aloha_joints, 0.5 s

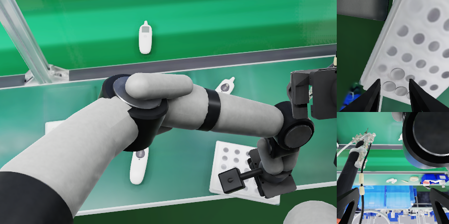R joints 47 76 108 -142 21 -68 -91, 278 -245 362, 56 2 -83, -2 100 0, 89. L joints -58 -28 -101 -65 -84 -62 -29, 221 -213 56, 5 -1 -100, 98 17 4, 36. Camera 11 20 860, 45 -4 -89, -10 -100 0
[-1.020, -0.495, -1.756, -1.137, -1.461, -1.075, -0.513, 0.40, 0.817, 1.335, 1.892, -2.475, 0.367, -1.192, -1.583, 0.99]

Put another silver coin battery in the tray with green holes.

[-1.008, -0.471, -1.765, -1.141, -1.493, -1.067, -0.496, 0.41, 0.817, 1.335, 1.892, -2.475, 0.367, -1.192, -1.583, 0.99]
